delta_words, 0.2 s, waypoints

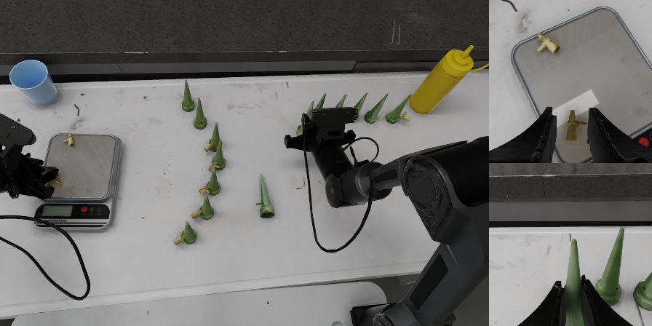R 199 648 436, -15 38 91, 99 2 15, 12. L -314 633 286, 26 83 49, 89 0 -46, 25. Camera 718, 8 89 44, 100 -9 0

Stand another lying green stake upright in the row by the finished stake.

R left 12 up 24 away 27 tipaway 9 ccw 2 tipleft 1 close 12 L right 0 close 1
